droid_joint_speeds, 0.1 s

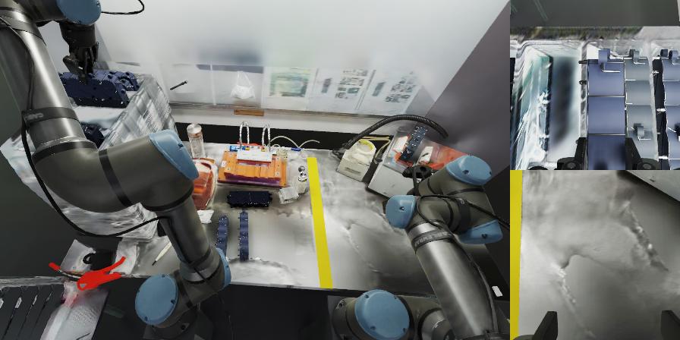R joints -90 -58 -130 -71 91 -1, 311 -440 234, 21 0 -98, 0 -100 0, 88. L joints -55 -105 -43 -111 106 -54, 523 592 554, 0 34 -94, 100 -1 0, 34. Camera -125 52 947, 63 1 -77, 6 -100 3

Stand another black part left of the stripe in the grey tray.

[0.00, 0.00, 0.00, 0.00, 0.00, 0.00, 0.00, 0.04, -0.07, 0.09, 0.00, -0.01, 0.05, 1.00]
